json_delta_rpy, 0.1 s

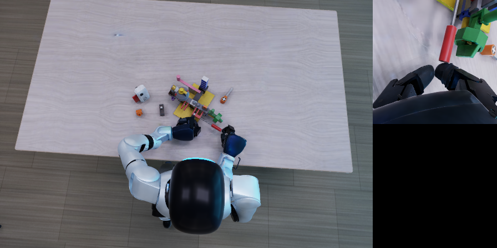R 219 -135 33, 53 23 -81, 84 -24 48, 0, tips -14 88 123, -12 94 121, -51 51 54. L 274 9 41, 83 -32 -45, -36 -93 -1, 19, tips 1 69 126, 2 94 130, 43 43 56. Camera 31 27 996, 23 1 -97, 3 -100 0

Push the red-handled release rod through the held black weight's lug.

{"right": {"position": {"x": 0.0, "y": -1.3, "z": -0.2}, "rotation": {"roll": 0.0, "pitch": 0.1, "yaw": 0.5}}, "left": {"position": {"x": -0.1, "y": -0.7, "z": 0.0}, "grip": 0.00}}
